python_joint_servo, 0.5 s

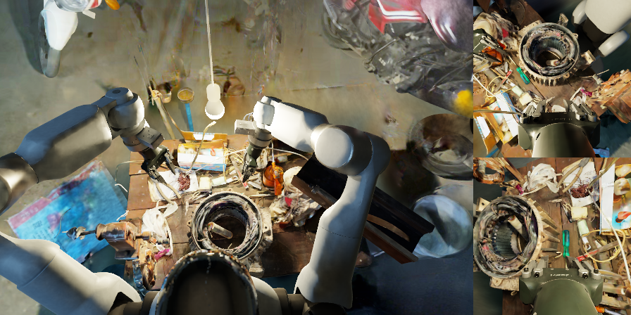R joints -123 -79 57 80 86 -18 -63, 452 -82 189, -29 24 -93, 95 -2 -30, 37. L joints 100 55 -59 -99 -60 -7 73, 392 158 324, -18 -25 -95, -82 57 1, 40. Camera -2 -31 1217, 46 -2 -89, -2 -100 2
right.servo_j([-2.150, -1.385, 0.987, 1.394, 1.495, -0.310, -1.094])
right.gripper.move(0.037)
left.servo_j([1.745, 0.968, -1.028, -1.721, -1.041, -0.115, 1.268])
left.gripper.move(0.040)

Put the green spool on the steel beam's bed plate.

right.servo_j([-2.457, -1.463, 1.105, 1.137, 1.425, -0.359, -1.118])
